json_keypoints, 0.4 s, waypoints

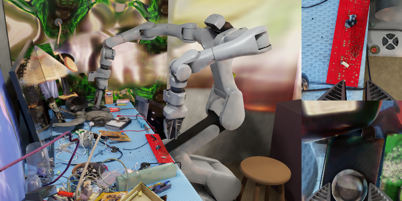R 592 -425 43, 26 0 -97, 0 -100 0, 49. L 395 339 131, 1 -17 -98, -100 -4 0, 27. Camera 965 1626 817, -32 -88 -34, -94 34 0
{"right": {"points": [561.7, -425.0, 158.6, 592.5, -390.3, 42.7, 592.4, -459.1, 42.5]}, "left": {"points": [394.8, 359.6, 249.0, 371.9, 337.8, 130.9, 418.9, 339.7, 130.8]}}

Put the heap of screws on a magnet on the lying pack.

{"right": {"points": [561.5, -424.6, 170.9, 592.2, -387.6, 55.1, 592.2, -460.9, 54.8]}, "left": {"points": [394.7, 359.4, 249.0, 371.7, 337.8, 130.9, 419.1, 339.7, 130.8]}}
